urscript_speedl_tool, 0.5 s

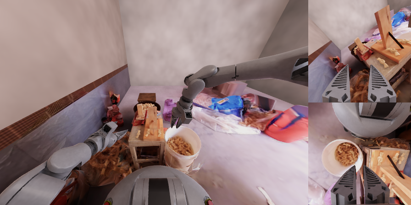R 143 462 454, -13 98 15, -99 -12 -5, 29. L -220 441 424, 15 45 88, 80 47 -37, 80. Base. Camera 999, 0 51 86, 100 0 0

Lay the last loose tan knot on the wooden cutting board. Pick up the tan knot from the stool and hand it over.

speedl(in_tool([-0.022, -0.120, 0.223, 0.03, 0.13, -0.47]), a=5) # right
rq_move(181) # right
speedl(in_tool([0.096, -0.016, 0.114, -0.41, 0.00, 1.13]), a=5) # left
rq_move(139) # left
set_base([0.000, 0.000, -0.006])
